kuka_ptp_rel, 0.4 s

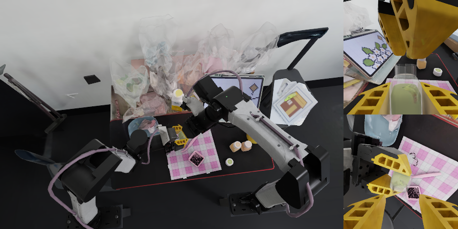R joints 29 96 82 -65 -23 1, 265 -85 165, -5 43 -90, 49 -77 -40, 44. L joints -42 116 36 76 38 2, 262 -60 116, 18 -98 -6, -98 -18 0, 32. Camera 29 0 882, 39 -2 -92, -9 -100 -1

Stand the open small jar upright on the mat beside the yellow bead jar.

R: PTP_REL {A1 0.64, A2 0.33, A3 -2.00, A4 2.60, A5 -0.15, A6 0.93}
R: GRIP(44.2)
L: GRIP(21.9)
